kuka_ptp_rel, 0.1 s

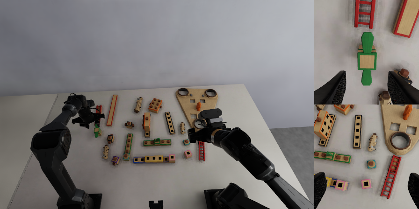R joints 35 54 -55 -14 63 30, 227 -214 286, 60 17 -78, 17 -98 -9, 100. L joints 4 115 -84 0 64 -7, 388 330 105, 3 1 -100, 17 -98 0, 51. Camera -96 -35 887, 62 0 -79, -3 -100 -3

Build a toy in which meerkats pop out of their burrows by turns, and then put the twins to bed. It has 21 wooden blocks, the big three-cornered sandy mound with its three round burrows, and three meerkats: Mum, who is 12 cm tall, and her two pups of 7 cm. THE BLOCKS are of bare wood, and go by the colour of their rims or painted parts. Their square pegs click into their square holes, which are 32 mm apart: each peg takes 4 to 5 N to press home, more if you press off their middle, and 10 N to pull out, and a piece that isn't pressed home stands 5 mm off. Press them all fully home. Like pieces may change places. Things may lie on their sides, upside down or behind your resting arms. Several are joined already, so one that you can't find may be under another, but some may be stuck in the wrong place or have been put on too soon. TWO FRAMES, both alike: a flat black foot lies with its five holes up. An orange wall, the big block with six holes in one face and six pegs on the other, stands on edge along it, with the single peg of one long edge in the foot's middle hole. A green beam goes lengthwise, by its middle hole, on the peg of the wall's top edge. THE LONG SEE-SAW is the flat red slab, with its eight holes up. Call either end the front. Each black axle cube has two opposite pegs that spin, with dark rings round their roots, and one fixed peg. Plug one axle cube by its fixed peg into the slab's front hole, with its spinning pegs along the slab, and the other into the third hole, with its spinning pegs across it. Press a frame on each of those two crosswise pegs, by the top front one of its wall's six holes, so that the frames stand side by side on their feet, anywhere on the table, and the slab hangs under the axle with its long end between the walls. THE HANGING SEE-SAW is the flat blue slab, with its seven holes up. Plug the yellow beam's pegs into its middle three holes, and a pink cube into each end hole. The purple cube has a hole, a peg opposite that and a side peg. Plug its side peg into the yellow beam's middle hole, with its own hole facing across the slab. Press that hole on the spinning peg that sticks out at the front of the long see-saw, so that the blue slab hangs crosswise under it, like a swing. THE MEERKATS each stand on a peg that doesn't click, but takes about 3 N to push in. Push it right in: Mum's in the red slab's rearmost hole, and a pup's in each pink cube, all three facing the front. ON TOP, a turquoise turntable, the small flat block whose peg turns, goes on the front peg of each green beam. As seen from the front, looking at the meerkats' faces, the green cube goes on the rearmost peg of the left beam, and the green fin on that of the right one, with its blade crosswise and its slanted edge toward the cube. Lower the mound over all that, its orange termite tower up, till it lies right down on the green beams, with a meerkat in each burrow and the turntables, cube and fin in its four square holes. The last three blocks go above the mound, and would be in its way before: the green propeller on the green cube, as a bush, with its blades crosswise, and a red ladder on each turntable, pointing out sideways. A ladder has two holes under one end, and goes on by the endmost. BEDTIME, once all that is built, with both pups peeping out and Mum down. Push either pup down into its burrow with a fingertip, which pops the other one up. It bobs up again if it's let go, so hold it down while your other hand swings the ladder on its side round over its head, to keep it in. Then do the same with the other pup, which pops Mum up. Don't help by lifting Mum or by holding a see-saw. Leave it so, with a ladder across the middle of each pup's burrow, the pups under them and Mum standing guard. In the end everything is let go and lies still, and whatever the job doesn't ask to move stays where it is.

L: PTP_REL {A1 -0.02, A2 0.72, A3 0.53, A4 -0.09, A5 -1.02, A6 -0.05}
L: GRIP(49.4)
